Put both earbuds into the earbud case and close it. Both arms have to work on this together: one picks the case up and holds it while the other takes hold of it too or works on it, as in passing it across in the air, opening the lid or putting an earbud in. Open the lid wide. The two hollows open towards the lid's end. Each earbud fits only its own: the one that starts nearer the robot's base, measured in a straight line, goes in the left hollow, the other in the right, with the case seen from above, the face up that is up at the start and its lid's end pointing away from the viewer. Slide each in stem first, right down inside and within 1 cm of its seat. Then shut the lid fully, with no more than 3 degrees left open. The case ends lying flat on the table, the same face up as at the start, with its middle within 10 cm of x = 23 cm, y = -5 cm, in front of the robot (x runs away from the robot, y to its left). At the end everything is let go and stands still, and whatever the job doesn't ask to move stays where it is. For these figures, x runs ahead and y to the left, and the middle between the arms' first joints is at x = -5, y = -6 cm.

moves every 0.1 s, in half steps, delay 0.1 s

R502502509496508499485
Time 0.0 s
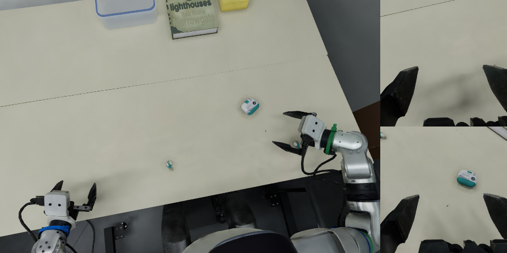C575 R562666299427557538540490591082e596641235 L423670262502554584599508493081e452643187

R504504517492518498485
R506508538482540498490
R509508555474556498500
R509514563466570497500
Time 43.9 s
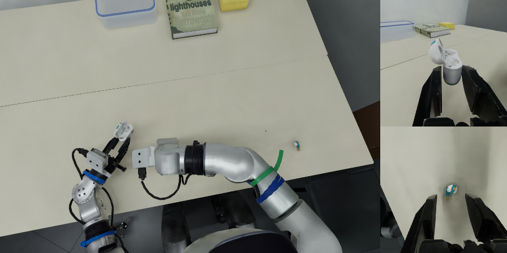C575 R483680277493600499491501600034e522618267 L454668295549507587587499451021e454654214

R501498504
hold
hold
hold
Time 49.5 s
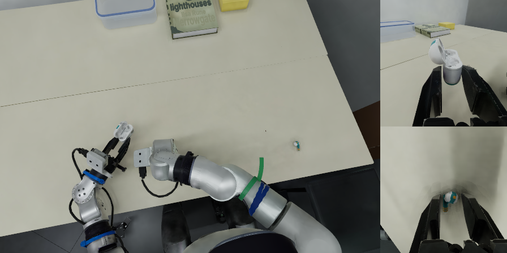C575 R484689278501600499492501600022e516624259 L454668295549507587587498451021e454654214

R500502502500500500490
R500500502500500500491
R500500500498500502495
R500502498498500500495
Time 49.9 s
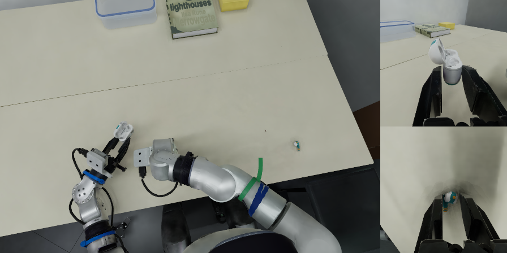C575 R484688278501600499492501600018e516624259 L454668295549507587587498451021e454654214

R500502498500500500495
R500500500500500500505
R499500496
hold
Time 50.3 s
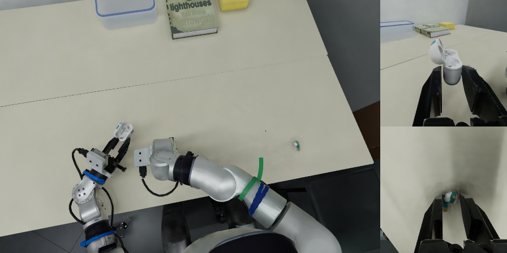C575 R484688279501600499492501600018e516624259 L454668295549507587587498451021e454654214

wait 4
R499496496 L504500499502498498490
R499490496 L511500496
R498474498499502504500 L517500496504496499490
R494460499500502510500 L519498496
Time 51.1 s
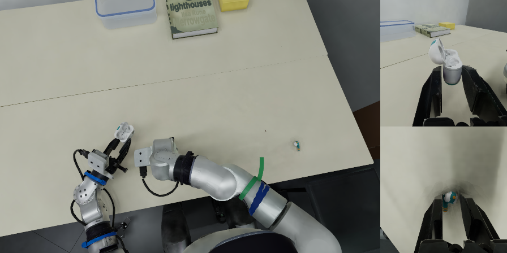C575 R484688279501600500492500600018e517624260 L455668294548507588588498452021e454655213

R487448495506504530500 L521498496504496499490
R478446487512506548500 L523500497
R471436483518508569500 L534502493505496497490
R457426481523506585500 L543502491505494497490
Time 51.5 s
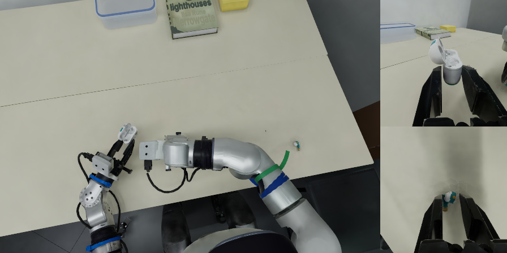C575 R486682282481598509501491600018e532625271 L458668293545504589589498455021e457656209

R455412492529508594500 L550502488507492497490
R451404500532510597500 L551498491508492500490
R453402500534510597500e592560481 L552498489509492498490
R456400507536512598500 L552498489509492498490
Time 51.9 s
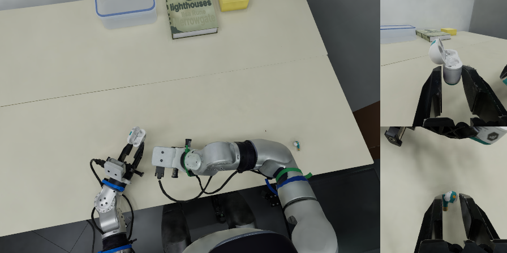C575 R482674281443578524515481597018e549638272 L465668291540500592592496460021e461658205

R460402506536512598500 L543498491506494499490
R463404502534512597500 L534498493
R466408505533510591500 L530500494504498501490
R468414505533510583500 L530502494
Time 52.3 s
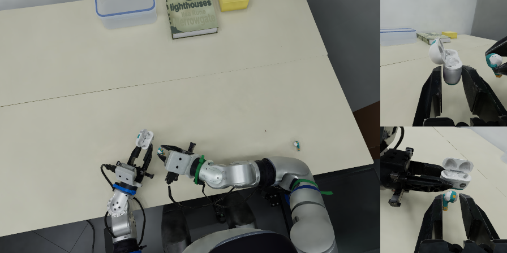C575 R478663283416534543537477590018e561648265 L470668290536497593593497464021e465660202

R469446510526506559500 L530502494504498499490
R468472507518502539500 L528500494
R476490509510500519500 L521500496
R480498506504498511500 L515500497
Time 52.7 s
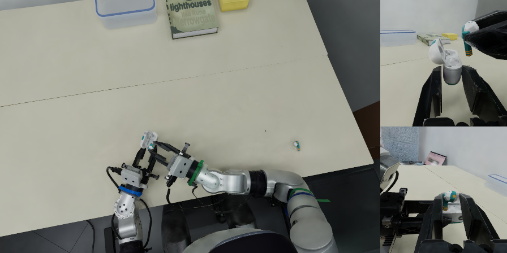C575 R473657285413502550548478585018e560654258 L473668289534495594594497466021e468661200

R489494502501498506500 L513502499
R492488498501498506500 L513502499
R495484495 L513502499
R495484495 L511502498
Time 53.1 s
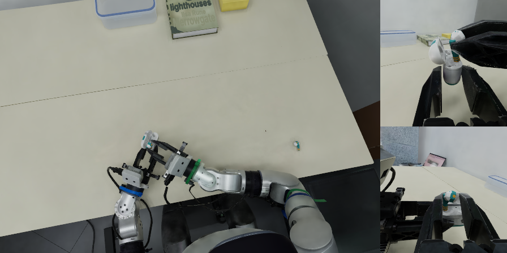C575 R472659286413500550548478585018e559655258 L474668289534495594594497466021e468661200

R495486495 L509502498
R497484497 L504500499
R497486497
R498490500
